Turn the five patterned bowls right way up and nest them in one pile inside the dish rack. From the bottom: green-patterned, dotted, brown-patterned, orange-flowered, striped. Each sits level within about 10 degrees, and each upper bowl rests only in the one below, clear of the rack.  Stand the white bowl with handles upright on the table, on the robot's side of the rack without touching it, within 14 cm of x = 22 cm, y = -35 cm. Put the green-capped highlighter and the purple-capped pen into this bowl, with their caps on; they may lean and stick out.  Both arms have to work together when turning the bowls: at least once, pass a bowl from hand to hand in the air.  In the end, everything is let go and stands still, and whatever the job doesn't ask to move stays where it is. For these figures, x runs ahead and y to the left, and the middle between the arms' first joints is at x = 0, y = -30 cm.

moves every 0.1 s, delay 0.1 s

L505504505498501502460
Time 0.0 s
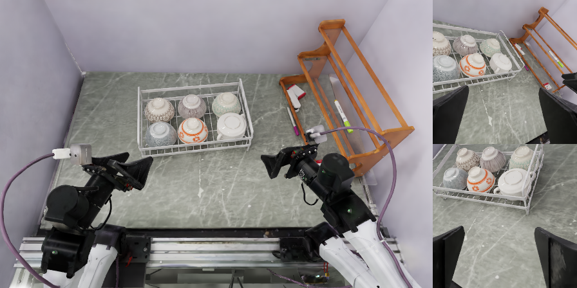C559 R550681354451520585586525544091 L457661337540495591578449463091

L509508509497503504460
L522519522491507510460
L527527536489507516473
L535533548486509521477
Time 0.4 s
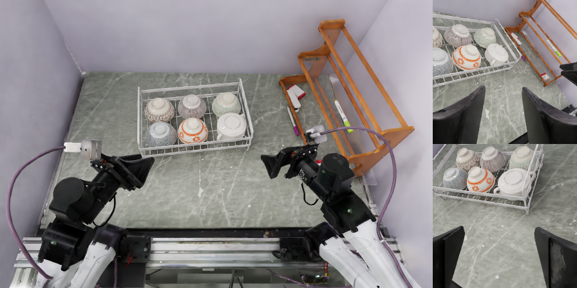C559 R550681354451520585586525544091 L462665339548504588577450460042

L541532551487512524489
L542524552490513523500
L545512553494515522500
L548506554496517520500
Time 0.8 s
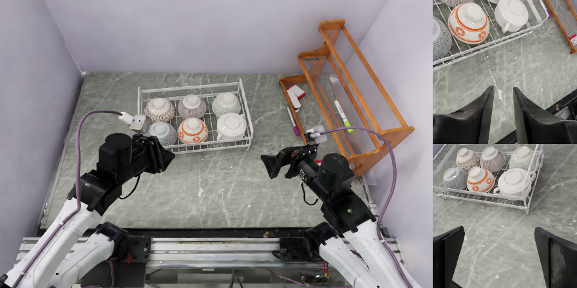C559 R550681354451520585586525544091 L475685354553543573584460463026

L549509554495519520500
L549512554494519519500
L548518550491520520500
L548524545487521521500
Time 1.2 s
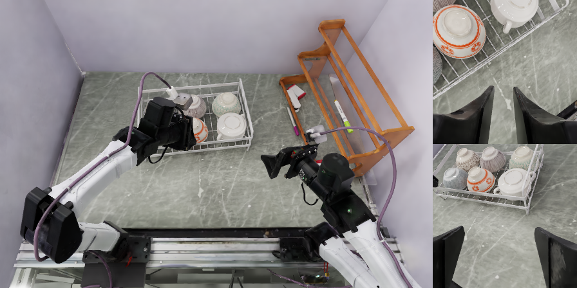C559 R550681354451520585586525544091 L491694372552564557585473454026

L547528541485521523500
L541527534484520521500
L534526526484519520500
L519517512487515516500
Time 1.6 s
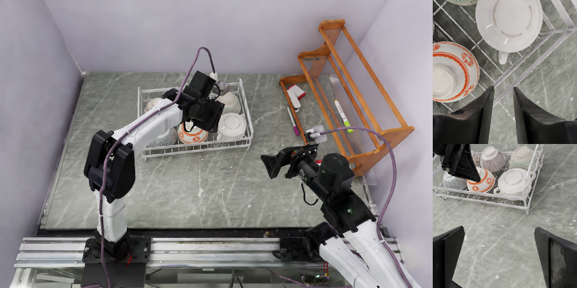C559 R550681354451520585586525544091 L507705390545581537580482443026

L510509502489511512500
L499500490492508508500
L497493489495506505500
L497492489497504502500
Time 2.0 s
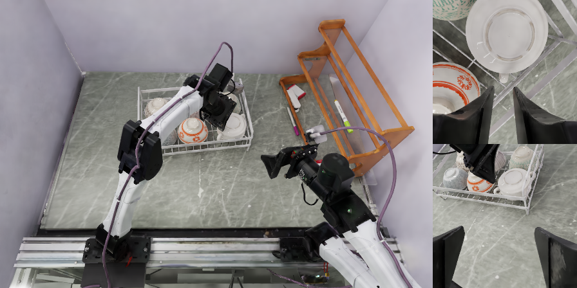C559 R550681354451520585586525544091 L512711394537589525577486438026

L499492493499503501500
L501493495
L502493496
L502493497
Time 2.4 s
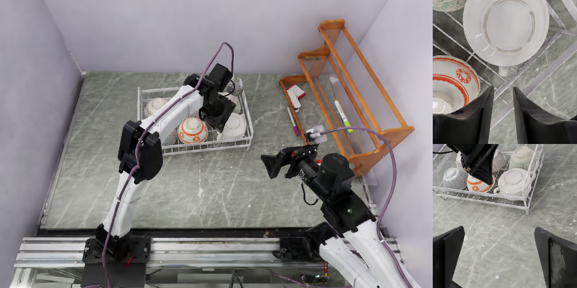C559 R550681354451520585586525544091 L511711392536591523576486437026

L502493499
L501494500
L501495500
L501497500
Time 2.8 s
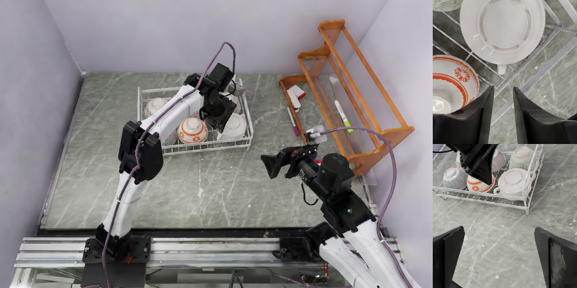C559 R550681354451520585586525544091 L511710392536591522575486436026

L500497500
L500497500
L500498501
L500498501
L500498501
L500498501
L500498501
L500498501
L500498501
L500498501
L500500501
L501501501
L502506501500501499500
L502511501
L503517502501502499500
L503522501
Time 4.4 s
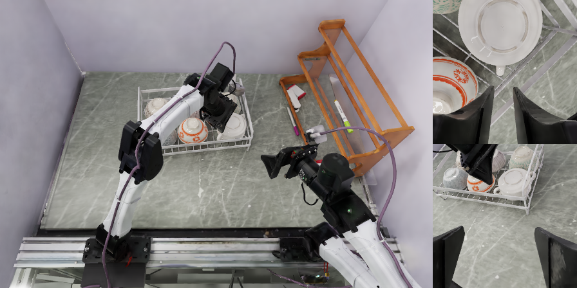C559 R550681354451520585586525544091 L512710392537590522575485435026

L504523501501503500500
L505520503
L505519504
L505521502
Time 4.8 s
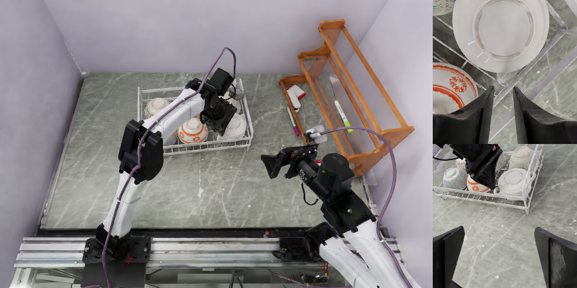C559 R550681354451520585586525544091 L512715392537590522574485434026

L503523501
L503523500500502501500
L502520500
L501519500501503502500
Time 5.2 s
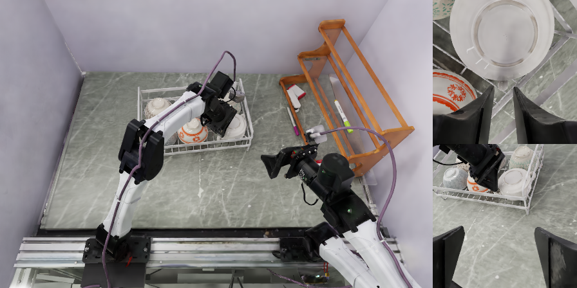C559 R550681354451520585586525544091 L513719393538590523573486434026

L499522499502504504500
L497523498502504505500
L496522498503505506500
L495519501504505506500
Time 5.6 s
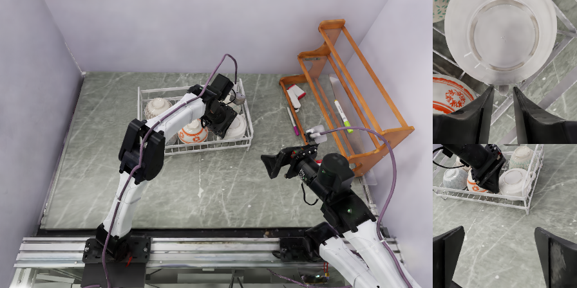C559 R550681354451520585586525544091 L513721393538590522571487431026

L495517502504504506500
L495515502504503505500
L495513501503502505500
L496512500502501504500
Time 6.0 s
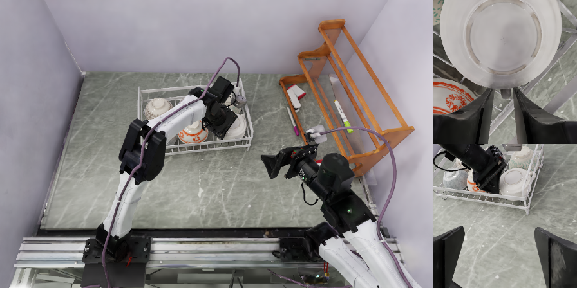C559 R550681354451520585586525544091 L513723393537590523569491428026

L496509500502500504500
L497509500501500503500
L496509500501500503500
L497508499
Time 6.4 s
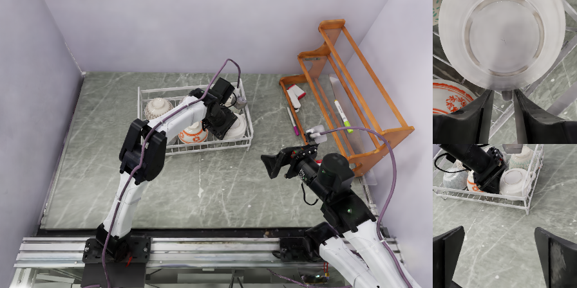C559 R550681354451520585586525544091 L512724393536590524568492427026

L498506500
L498504498
L499503497
L499502497
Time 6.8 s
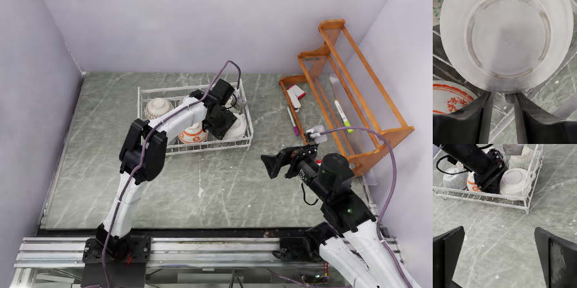C559 R550681354451520585586525544091 L512726394534590526568495427026

L499502497
L499502497
L499502497
L499502497
L499501497
L499501497
L499502497
R500500500500500500473 L499502497499500501475
R500500500500500500473 L499502497499500501475
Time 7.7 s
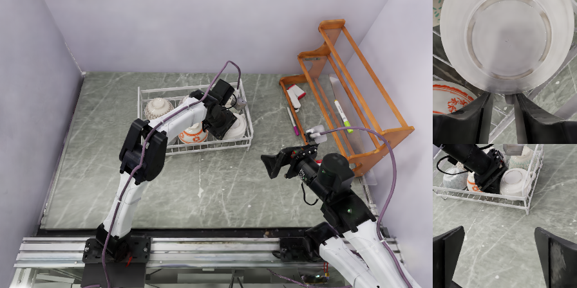C559 R550681354451520585586525544088 L512726394534590525568495427021

R500500500500500500481 L500501499499500500485
L500500500499499499493
L500500500499499499492
L500500500499499499492
hold
L499496500
L498491499
L495480498
L492469497
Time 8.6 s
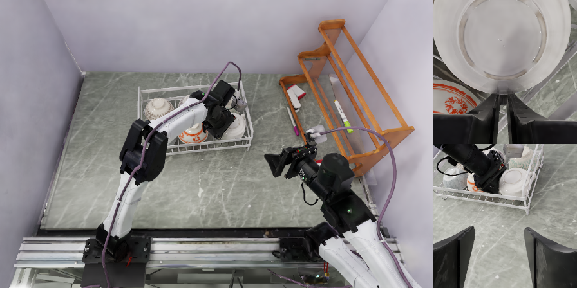C559 R550681354451520585586525544065 L512726393533591525568495427009

R499500502499499502500 L488454499
R498500504498498503500 L485441503
R496499511496496508500 L485426507504500497493
R493497516494493513500 L487414512508500495493
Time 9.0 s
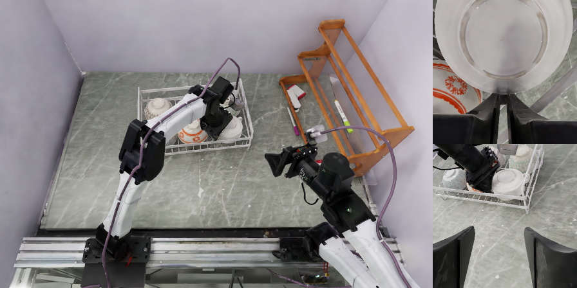C559 R551682355451521584586526543065 L507720390529594518569492428008

R489493520494490518500 L495408506510500488493
R484488521494487522500 L501408496510500483493
R479483520495484524500 L508419487508500474493
R478480520496484525500 L515421485508499466493
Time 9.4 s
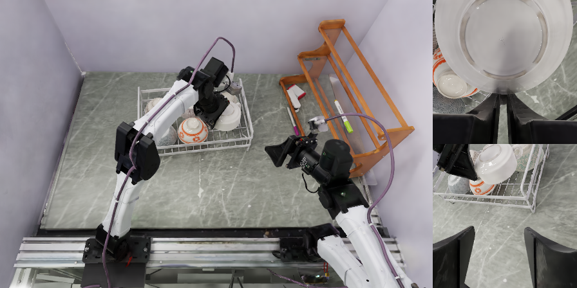C559 R551685362446524580580544541065 L505702389534592520569490429008

R479478520497484525500 L520433488507497457493
R481474519498484526500 L525444495507495452493
R483472520499485526500 L530452502507495448493
R484469520500485526500 L534453506508495446493
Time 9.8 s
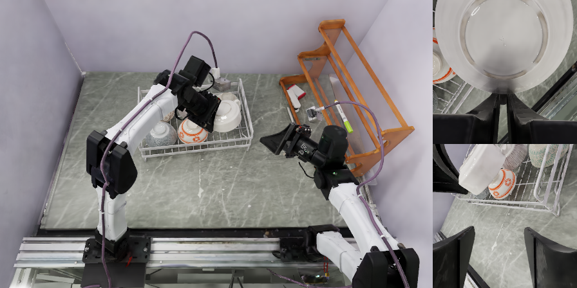C559 R546687370433521571563566540065 L504693378557581517568466435008

R484468521500485525500 L537448508510496444493
R485467521500486525500 L537439507512497443493
R486464522500487524500 L535431507514497442493
R488461523501487524500 L532425505516497441493
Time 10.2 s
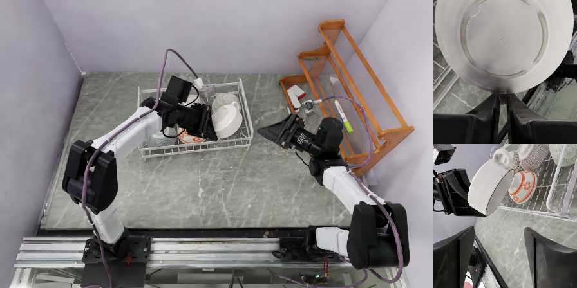C559 R542687377423512563542584535065 L508696374580557519558437448008

R489462523502487524500 L528425501515496439493
R491464522501488524500 L524425496515496437493
R492467518502489521500 L521425492515495438493
R493467515503490519500 L517424489515495438493
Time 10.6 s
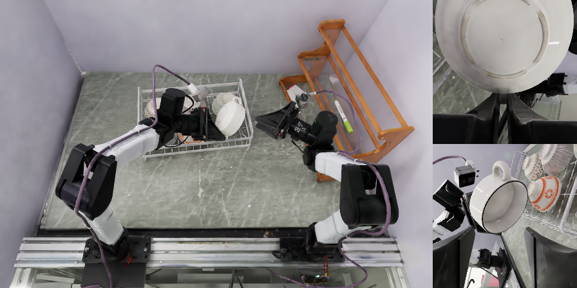C559 R539685385417499555518594529065 L514694373591532525540421454008

R495468509505492514500 L514425487516496443493
R496471505506494510500 L511429486516497448493
R498475501506496506500 L509436485516499455493
R499479500507497504500 L505443487515499463493
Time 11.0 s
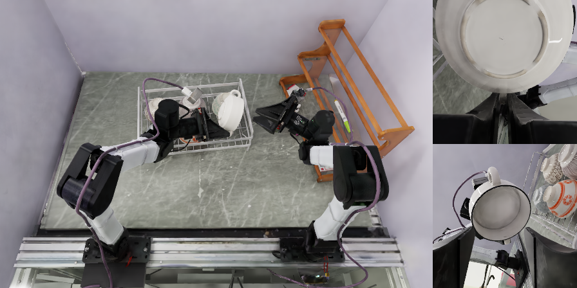C559 R538681388414489550503596527065 L517688373595508530521413456008

R499484501506498502500 L502446491516498470493
R499488501505499501500 L499446497518497476493
R499489502505499500500 L498447503519496482493
R499489502505500500500 L497453505519495485493
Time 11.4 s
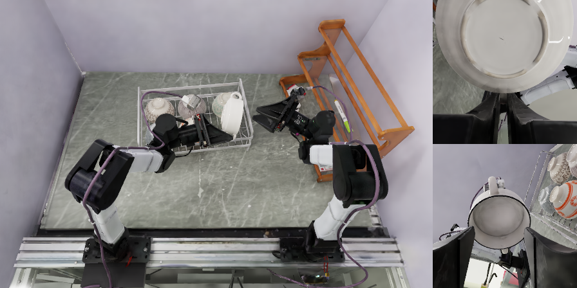C559 R538679388414486549500596528065 L519685369596492528505410458008

R500490502505500500500 L497461505517495488493
R500494501503500500500 L498465506516495489493
R500497500 L498468505515496491493
L498472503513497492493
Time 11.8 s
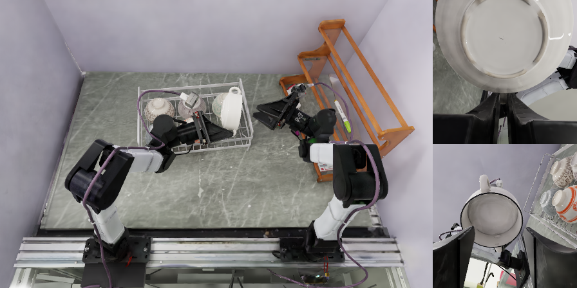C559 R538677389414484548500595532065 L519681370594485530501412453008

L499476502511498494493
L499479501510499495493
L500483500508500496493
L500487500506500497493
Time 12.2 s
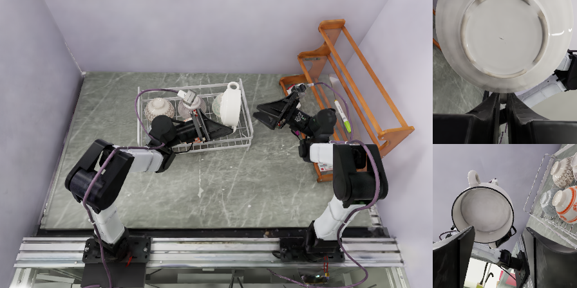C559 R538677389414484548500595532065 L518677370593480531499415448008

L500493499504500498493
hold
L500502500
L501504500
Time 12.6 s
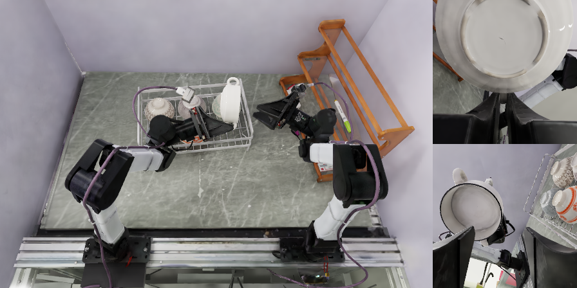C559 R538677389414484548500595532065 L518674370592475530496418443008

L501504500
L501504500
L500504501
L500503501
L500503501
L500502500
hold
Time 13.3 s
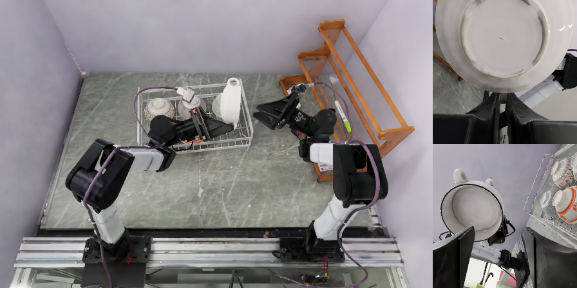C559 R538677389414484548500595532065 L519674370592475529496418443008

R498500500 L500502500
R496501501
R490502501
R484503502500499500500
R476504503
R472506505500499501500
R471507508
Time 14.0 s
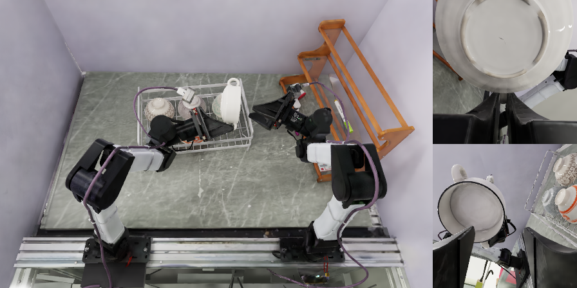C559 R533677388413483546499594533065 L519675370592476530496417444008

R473510510
R475508510
R478505510
R480503509499502500500
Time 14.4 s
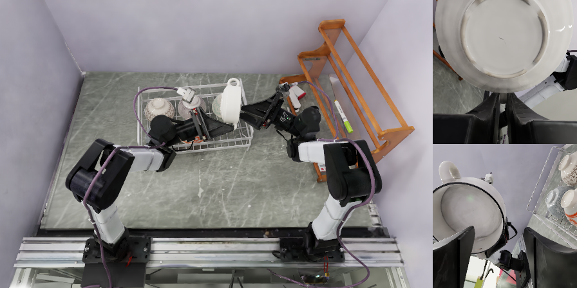C559 R525677388412483544498594534065 L519675370592476530497417444008

R482503509
R487505508498502500500
R490507508497502500500
R493509507497502500500
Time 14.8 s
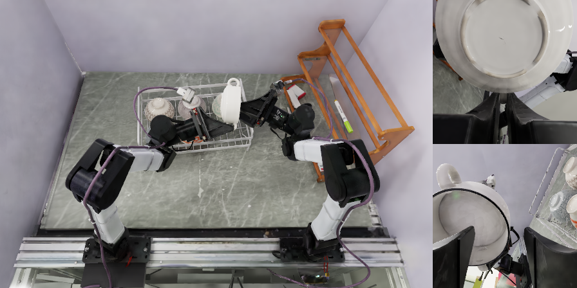C559 R521675388412482544498594535065 L519675370592476530497417444008

R495508507497502500500
R495508506
R495508506
R495508505
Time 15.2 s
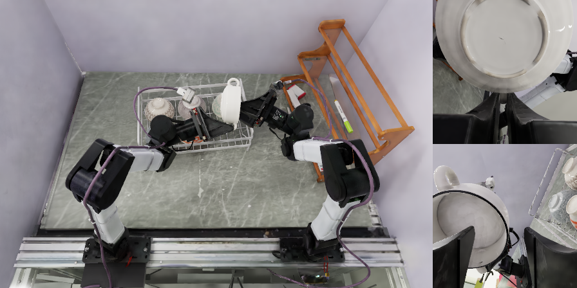C559 R520676389412482545498594534065 L519675370592476530497417444008

R495508505
R496507504
R498504503
hold
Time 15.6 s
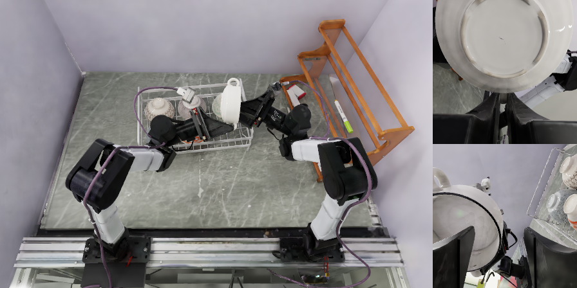C559 R519678389413483546499595532065 L519675370592476530497417444008

hold
hold
hold
hold
R500500499501500500460
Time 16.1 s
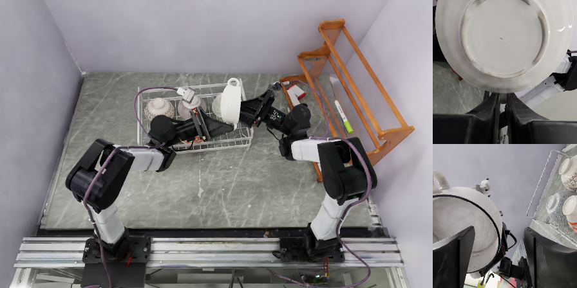C559 R519678390413483546499595532065 L519675370592476530497417444008

R500500499501500500460
R500500499500500500460
R500499499500500500474
R500499500500500500479
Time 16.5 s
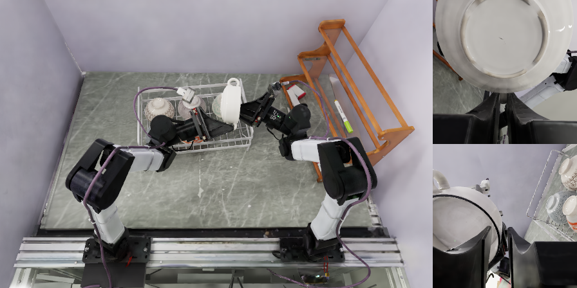C559 R519678390413483546499595532015 L519675370592476530497417444008

R500500500500500500493
hold
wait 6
L500500500500500500522
L500500500500500500522
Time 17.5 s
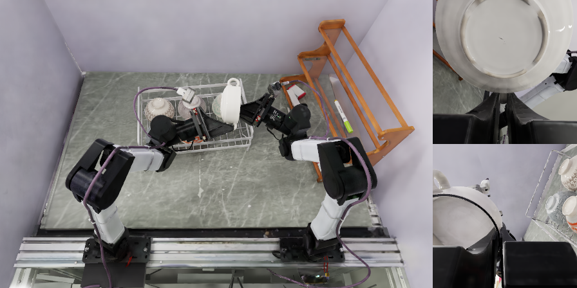C559 R519678390413483546499594533004 L519675370592476530497417444009

L500500500500500500520
R501496499 L500504500
R501493498503500501497 L500505501497501502500
R501493498 L500505501497501502500
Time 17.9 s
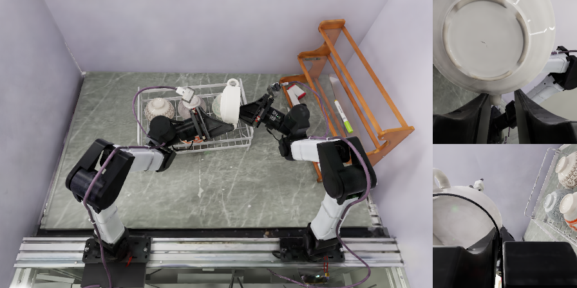C559 R519679390413485547500595530004 L518674370592474529496419442029

R501494498 L500505500497501502500
R505494498 L497505500497501502500
R509494498 L493505499497500501500
R514501493504499494497 L482507497
R518508488504497486497 L471509494
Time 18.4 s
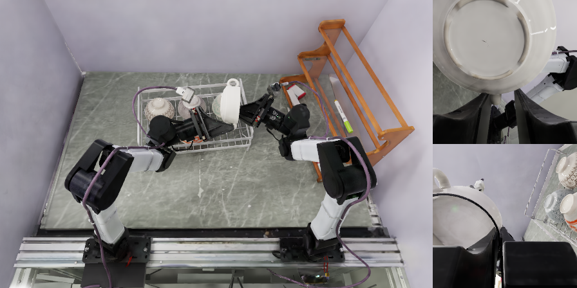C559 R519679390413485546500595531004 L518674370592475530496418443029

R520519480505496475497 L462507501497501500500
R519528474505495466497 L459502506497503499500
R516538468505494460497 L462497521494504497500
R515549467503493456497 L465497533490506496500
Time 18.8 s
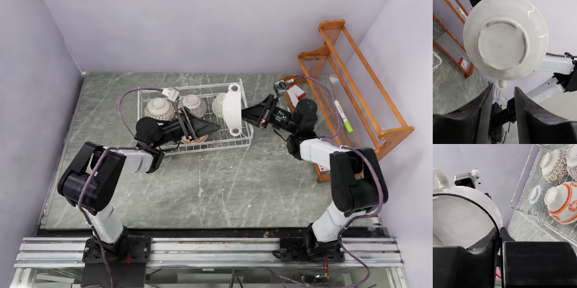C559 R524681387411500545519591537004 L507676373591476534498416445029

R516554468501492455497 L470496550486506495500
R518553469501493454497 L473495564482507495500
R517551465501492454497 L473495568480507494500
R517547461502491454497 L473496569478507494500
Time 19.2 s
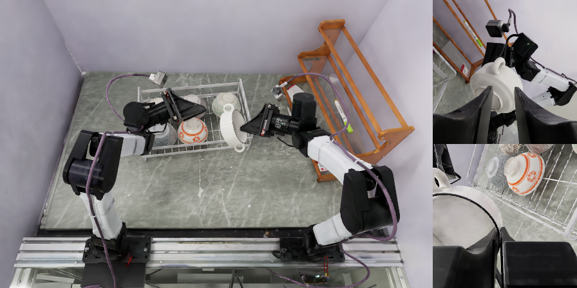C559 R528694381417535544553575541004 L496672389590474535494412452029

R518543462503490454497 L473501569475507494500
R521539464504491455497 L473504570473507495500
R522535467504492456497 L475506564473506495500
R524532470505493457497 L478508557475506496500
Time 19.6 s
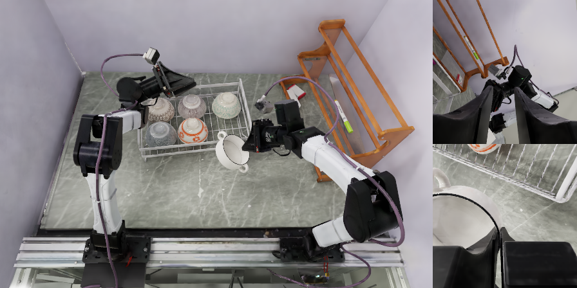C559 R531709370437567539576545547004 L488668411589473536487407465029

R523526475505494461497 L484511542478505497500
R522522479505495465497 L489513531481505498500
R520515485503497473497 L494515518485504499500
R518511489502498480497 L496514511489503499500
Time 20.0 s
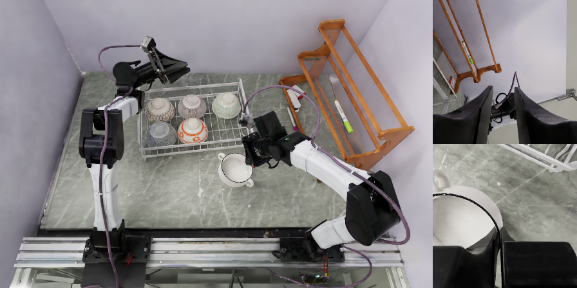C559 R535717363462584539583512555004 L483666423590475537483404478029

R515507493500499487497 L496514508491502500500
R511505495498499492497 L496514508493501500500
R507504494497499495497 L496514508493501500500
R505504493496498496497 L496514508494501500500
